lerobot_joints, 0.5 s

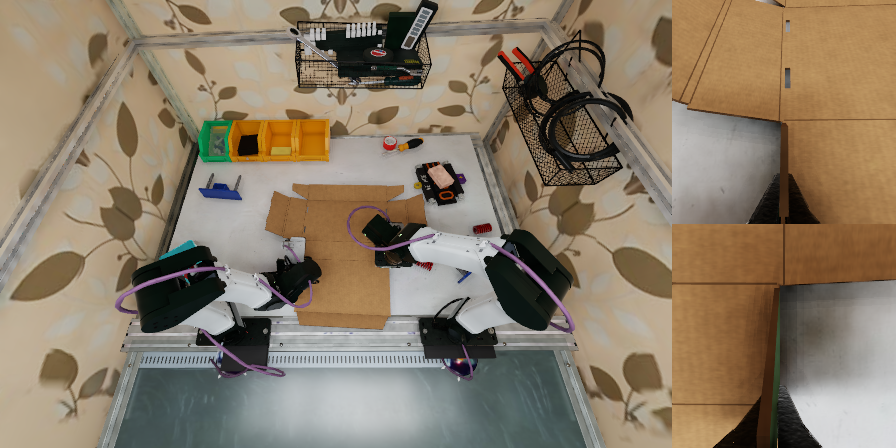R joints 46 87 43 -36 13 47, 212 -141 35, 28 -3 -96, -5 -100 2, 3. L joints -62 87 15 21 -45 -40, 231 138 34, 84 -3 -54, -6 -100 -3, 2. Camera -114 -4 840, 49 3 -87, 0 -100 -4
{"right_j1.pos": 45.8, "right_j2.pos": 86.9, "right_j3.pos": 42.9, "right_j4.pos": -35.9, "right_j5.pos": 12.9, "right_j6.pos": 47.5, "right_grip.pos": 3, "left_j1.pos": -61.6, "left_j2.pos": 86.9, "left_j3.pos": 14.8, "left_j4.pos": 21.1, "left_j5.pos": -45.5, "left_j6.pos": -40.3, "left_grip.pos": 3}

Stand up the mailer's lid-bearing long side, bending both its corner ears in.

{"right_j1.pos": 47.7, "right_j2.pos": 85.9, "right_j3.pos": 41.1, "right_j4.pos": -35.9, "right_j5.pos": 11.0, "right_j6.pos": 45.8, "right_grip.pos": 46, "left_j1.pos": -71.7, "left_j2.pos": 85.0, "left_j3.pos": 15.9, "left_j4.pos": 3.7, "left_j5.pos": -51.0, "left_j6.pos": -59.6, "left_grip.pos": 0}
